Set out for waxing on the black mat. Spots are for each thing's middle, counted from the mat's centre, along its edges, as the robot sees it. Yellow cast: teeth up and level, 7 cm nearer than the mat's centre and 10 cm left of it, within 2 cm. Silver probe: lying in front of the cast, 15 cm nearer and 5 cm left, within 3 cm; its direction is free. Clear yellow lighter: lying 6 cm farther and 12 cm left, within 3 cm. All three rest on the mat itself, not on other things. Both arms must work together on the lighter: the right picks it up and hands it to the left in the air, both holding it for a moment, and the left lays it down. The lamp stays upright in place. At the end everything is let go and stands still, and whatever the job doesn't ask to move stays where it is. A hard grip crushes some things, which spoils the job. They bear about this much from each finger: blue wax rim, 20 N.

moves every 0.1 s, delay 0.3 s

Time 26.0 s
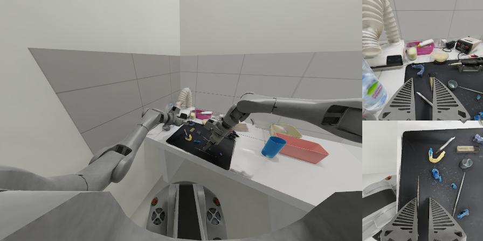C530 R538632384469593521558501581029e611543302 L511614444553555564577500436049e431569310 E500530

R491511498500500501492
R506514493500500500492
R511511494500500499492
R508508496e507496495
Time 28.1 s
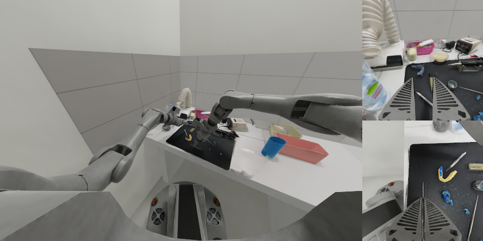C530 R517630390468593520556501583003e597543314 L511614444553555565577500436049e431569310 E500530

R493508505
R497506504
R500504502
hold
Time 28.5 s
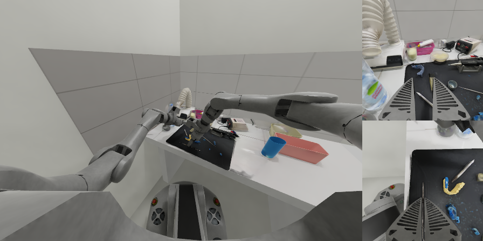C530 R509633393467593519554502584003e590543318 L511614444553555565577500436049e431569310 E500530

R500500502501500500514
R500500502501500500513
R500499501500500500508
hold
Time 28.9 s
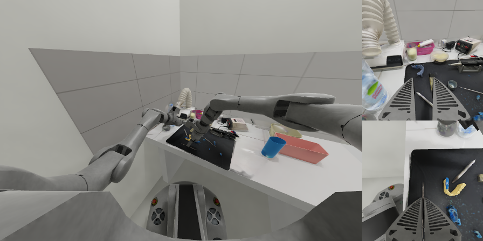C530 R509635394467593519554502584005e589544318 L511614444553555565577500436049e431569310 E500530

hold
hold
R501489500
R502479499
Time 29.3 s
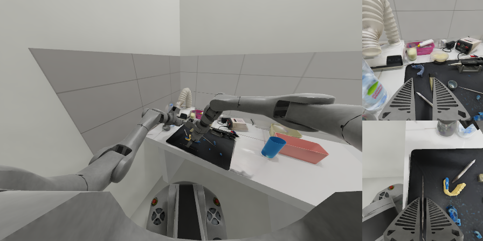C530 R509635394467593519554502584014e589543318 L511614444553555565577500436049e431569310 E500530

R502462498500500500521
R504451497500500500521
R504460501501500500521
R503475501501500500512
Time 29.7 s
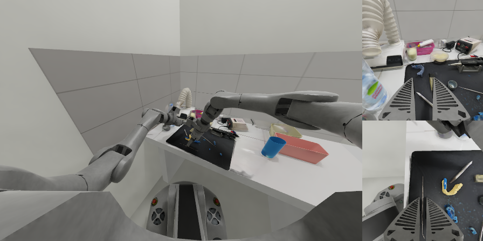C530 R510630393468593519554502584018e590541318 L511614444553555565577500436049e431569310 E500530

R500489499500500500506e504486501
R499495500e503490501
R500495504
R499497503
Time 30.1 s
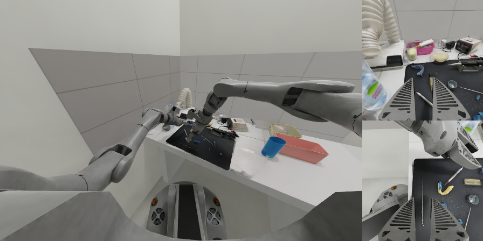C530 R511618392468593518554502584042e592535319 L511614444553555565577500436049e431569310 E500530

R499498502
R499498502
hold
hold
hold
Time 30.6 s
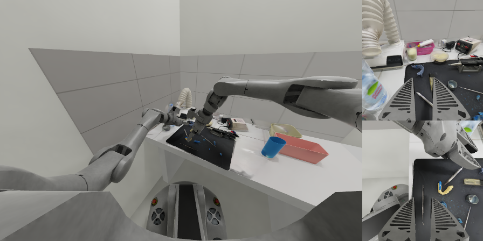C530 R511617393468593519554501584042e592533319 L511614444553555565577500436049e431569310 E500530

hold
hold
hold
hold
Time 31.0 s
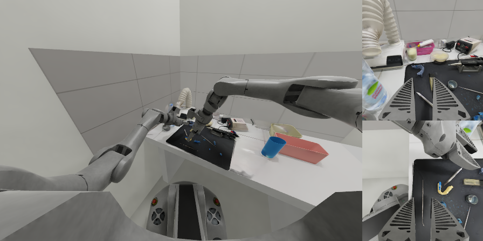C530 R511617393468593519554501584042e592533319 L511614444553555565577500436049e431569310 E500530

hold
hold
hold
hold
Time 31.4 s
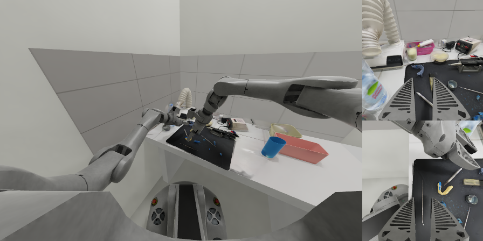C530 R511617393468593519554501584042e592533319 L511614444553555565577500436049e431569310 E500530

hold
hold
hold
hold
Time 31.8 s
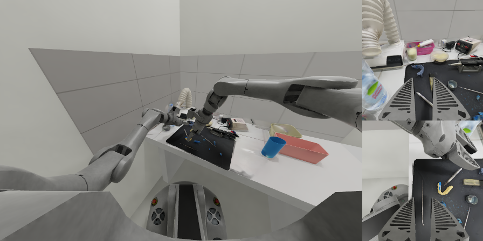C530 R511617393468593519554501584042e592533319 L511614444553555565577500436049e431569310 E500530

done
